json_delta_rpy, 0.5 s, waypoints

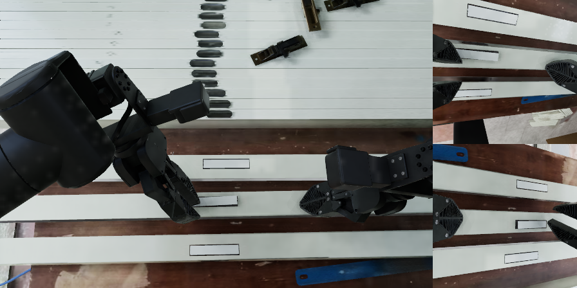R 336 -106 36, 0 51 -86, 100 2 1, 0. L 323 82 50, -41 -47 -78, -88 -1 47, 27. Camera 157 43 781, 35 0 -94, -1 -100 0

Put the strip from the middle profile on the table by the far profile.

{"right": {"position": {"x": -0.6, "y": -4.9, "z": -5.9}, "rotation": {"roll": -0.9, "pitch": 0.7, "yaw": -0.7}}, "left": {"position": {"x": 7.8, "y": -37.3, "z": 4.5}, "rotation": {"roll": -0.3, "pitch": -14.3, "yaw": -0.8}, "grip": 0.26}}
